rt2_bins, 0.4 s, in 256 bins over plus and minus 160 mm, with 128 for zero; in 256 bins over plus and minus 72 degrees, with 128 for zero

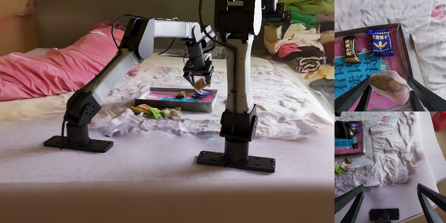R 268 -273 309, 48 -1 -88, -1 -100 1, 98. L 529 -33 88, 44 -9 -89, -12 -99 4, 62. Camera -917 -303 420, 92 26 -29, 27 -96 0

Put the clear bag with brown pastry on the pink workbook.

0 128 128 128 128 128 128 0 127 125 106 129 130 127 107
